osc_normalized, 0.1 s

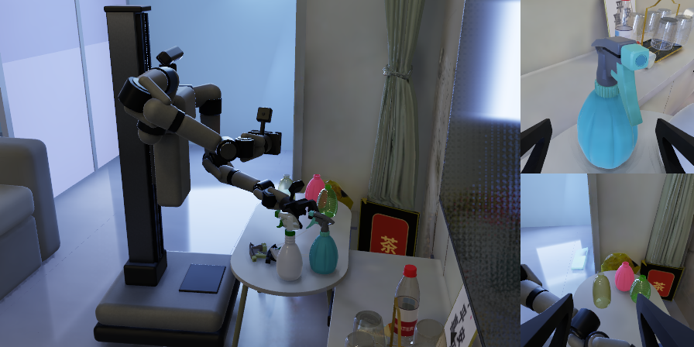R 357 -153 409, 17 98 -13, 98 -18 -1, 51. L 494 -188 139, 66 -73 -16, -74 -67 -1, 86. Camera 501 -1749 876, -10 93 -34, 99 11 0

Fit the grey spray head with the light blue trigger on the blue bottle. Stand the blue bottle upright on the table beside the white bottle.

[0.000, 0.000, 0.000, 0.000, 0.000, 0.000, -0.16, -0.017, 0.021, 0.043, -0.002, -0.005, 0.000, -0.92]
